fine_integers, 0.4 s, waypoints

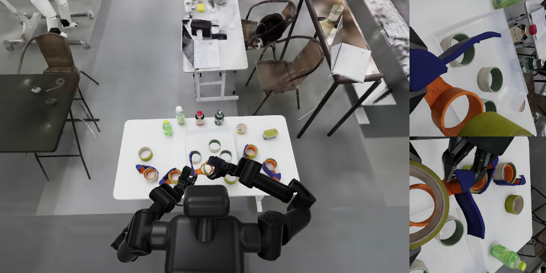R 407 -7 204, 31 64 -70, 94 -29 16, 90. L 389 101 137, 73 -27 -62, -39 -92 -6, 43. Camera -100 -17 1474, 49 3 -87, 3 -100 -2
40684,-708,20430,-20566,-16325,-9941,9011,38913,10094,13689,26661,-5795,12996,4283

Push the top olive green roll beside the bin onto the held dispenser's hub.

41273,997,19316,-20416,-16360,-10072,4905,38929,10120,13667,26672,-5785,13004,0
